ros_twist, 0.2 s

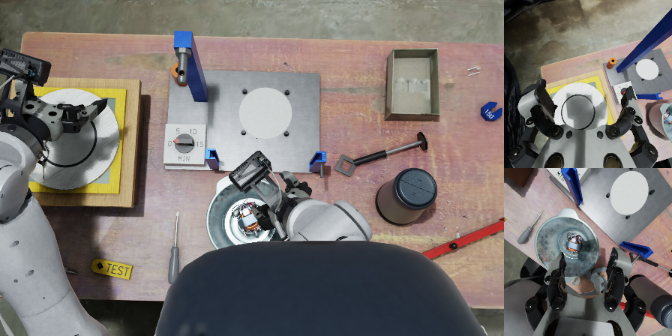R 293 -11 168, 35 33 -88, 68 -74 -1, 78. L 459 349 267, 78 -20 -59, -26 -97 -1, 121. Camera 188 23 1067, 17 0 -98, 3 -100 0

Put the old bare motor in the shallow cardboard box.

right_twist: {linear: {x: -0.047, y: 0.048, z: -0.112}, angular: {x: -0.04, y: 0.13, z: -0.18}}
right_gripper: {position: 0.078}
left_twist: {linear: {x: 0.000, y: 0.000, z: 0.000}, angular: {x: 0.00, y: 0.00, z: 0.00}}
left_gripper: {position: 0.121}
